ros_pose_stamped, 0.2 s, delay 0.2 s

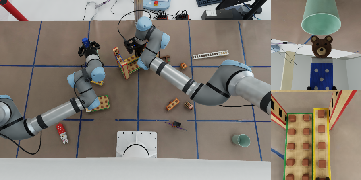R 647 5 86, -8 15 -99, 87 49 1, 13. L 676 325 205, 85 40 -35, -43 90 0, 38. Camera 143 -10 1103, 24 2 -97, 1 -100 -2
right_pose: {position: {x: 0.6471, y: 0.0051, z: 0.0860}, orientation: {x: -0.501, y: -0.861, z: -0.045, w: 0.072}}
right_gripper: {position: 0.0134}
left_pose: {position: {x: 0.6761, y: 0.3249, z: 0.2047}, orientation: {x: -0.181, y: 0.802, z: 0.125, w: 0.556}}
left_gripper: {position: 0.0379}

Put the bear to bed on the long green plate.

right_pose: {position: {x: 0.6464, y: 0.0025, z: 0.0789}, orientation: {x: -0.502, y: -0.861, z: -0.039, w: 0.074}}
right_gripper: {position: 0.0001}
left_pose: {position: {x: 0.6761, y: 0.3249, z: 0.2047}, orientation: {x: -0.181, y: 0.802, z: 0.126, w: 0.555}}
left_gripper: {position: 0.0000}
